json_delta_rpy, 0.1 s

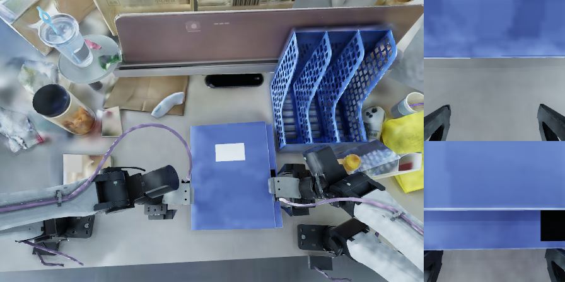R 129 -255 47, 0 44 -90, 100 8 3, 90. L 95 68 70, 0 -37 -93, -100 -8 4, 76. Camera 65 -41 778, 27 1 -96, 5 -100 1

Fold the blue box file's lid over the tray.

{"left": {"position": {"x": 1.4, "y": -11.4, "z": -4.0}, "rotation": {"roll": 0.5, "pitch": 0.1, "yaw": 0.0}}}
